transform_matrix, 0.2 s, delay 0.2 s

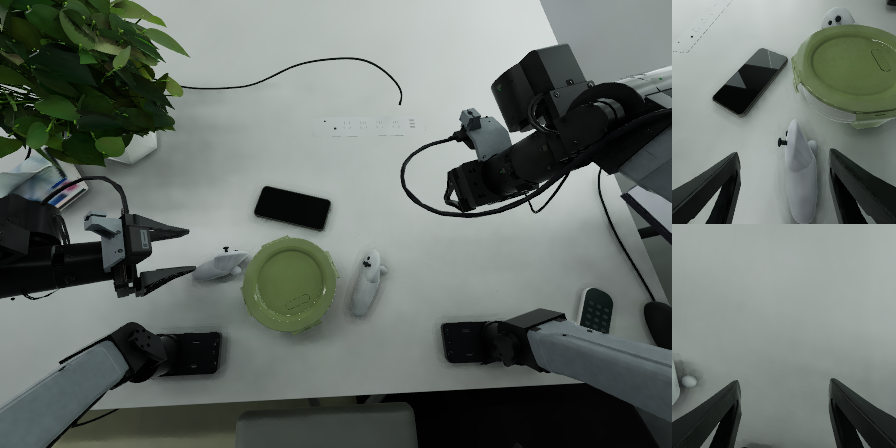R 252 -238 147, 16 5 -99, 26 -96 0, 61. L 170 246 128, 26 -78 -57, -95 -30 -2, 64. Camera 69 3 552, 31 -3 -95, -4 -100 2
right matrix: 0.952 0.263 0.159 0.252 0.258 -0.965 0.048 -0.238 0.166 -0.005 -0.986 0.147; gripper: 0.061
left matrix: 0.156 -0.954 0.256 0.170 -0.551 -0.300 -0.779 0.246 0.820 -0.020 -0.573 0.128; gripper: 0.064

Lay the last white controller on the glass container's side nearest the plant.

right gripper: 0.062
left matrix: 0.178 -0.952 0.251 0.168 -0.540 -0.308 -0.784 0.245 0.823 0.004 -0.568 0.137
